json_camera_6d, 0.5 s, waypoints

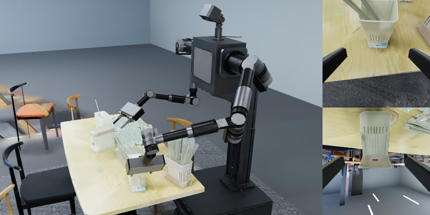R -268 105 2067, -66 66 -36, 65 27 -71, 82. L -90 295 1475, -19 46 86, 96 -8 26, 82. Camera 927, 0 -94 -34
{"right": {"position": [-0.268, 0.105, 2.067], "rotation": [0.376, 0.698, 0.609, 0.654, 0.266, -0.708], "gripper": 0.082}, "left": {"position": [-0.090, 0.295, 1.475], "rotation": [-0.193, -0.881, 0.431, 0.962, -0.084, 0.259], "gripper": 0.082}}

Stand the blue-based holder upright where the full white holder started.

{"done": true}
